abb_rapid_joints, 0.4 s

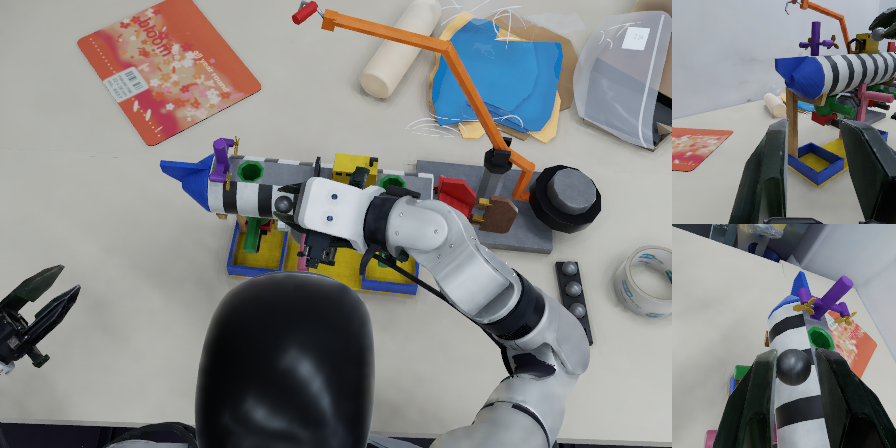R joints -65 -40 14 -34 34 60 37, 289 36 255, 37 87 -32, 87 -21 45, 19. L joints 8 47 40 7 -61 0 -78, 224 275 190, 69 -69 21, -70 -71 0, 28. Camera -101 -28 893, 50 1 -87, 3 -100 0
T_ROB_R: MoveAbsJ [-65.4,-40.1,13.7,-33.8,34.0,60.2,37.1], vmax, fine, tool0;
T_ROB_R: g_MoveTo 19.5;
T_ROB_L: MoveAbsJ [8.4,47.1,39.7,6.7,-60.8,0.1,-77.5], vmax, fine, tool0;
T_ROB_L: g_MoveTo 27.6;

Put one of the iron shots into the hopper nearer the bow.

T_ROB_R: MoveAbsJ [-82.5,-33.7,23.0,-9.6,32.8,62.5,42.5], vmax, fine, tool0;
T_ROB_R: g_MoveTo 15.2;
T_ROB_L: g_MoveTo 27.9;
